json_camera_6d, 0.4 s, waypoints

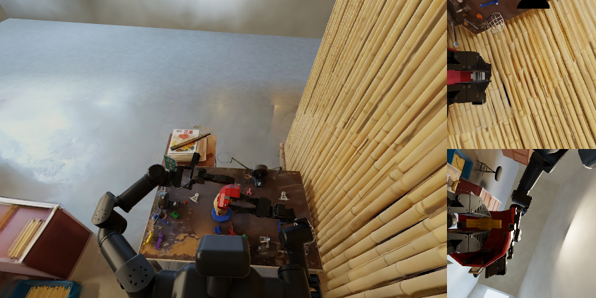R 28 230 934, -98 -18 2, 18 -91 37, 26. L 36 146 964, 99 16 -2, 4 -37 -93, 17. Camera 1261, 2 -66 -75
{"right": {"position": [0.028, 0.230, 0.934], "rotation": [0.049, -0.365, -0.930, 0.176, -0.913, 0.368], "gripper": 0.026}, "left": {"position": [0.036, 0.146, 0.964], "rotation": [0.155, -0.915, 0.372, 0.042, -0.370, -0.928], "gripper": 0.017}}

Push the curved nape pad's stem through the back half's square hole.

{"right": {"position": [0.018, 0.229, 0.935], "rotation": [0.045, -0.367, -0.929, 0.176, -0.913, 0.369], "gripper": 0.000}, "left": {"position": [0.036, 0.146, 0.964], "rotation": [0.154, -0.915, 0.373, 0.041, -0.371, -0.928], "gripper": 0.000}}
